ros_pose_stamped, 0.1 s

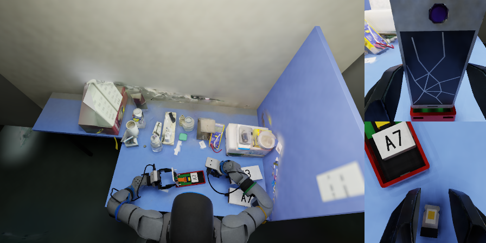R 279 -102 54, 14 49 -86, 97 -22 3, 29. L 213 88 102, 21 -98 1, -98 -21 -1, 64. Camera 6 42 1026, 50 2 -87, 8 -100 2
right_pose: {position: {x: 0.2785, y: -0.1022, z: 0.0539}, orientation: {x: -0.753, y: -0.604, z: -0.212, w: 0.152}}
right_gripper: {position: 0.0287}
left_pose: {position: {x: 0.2127, y: 0.0877, z: 0.1022}, orientation: {x: 0.546, y: -0.445, z: 0.556, w: 0.442}}
left_gripper: {position: 0.0636}

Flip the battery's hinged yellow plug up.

right_pose: {position: {x: 0.2722, y: -0.0909, z: 0.0528}, orientation: {x: -0.739, y: -0.625, z: -0.203, w: 0.151}}
right_gripper: {position: 0.0290}
left_pose: {position: {x: 0.2118, y: 0.0887, z: 0.1004}, orientation: {x: 0.551, y: -0.445, z: 0.550, w: 0.442}}
left_gripper: {position: 0.0518}
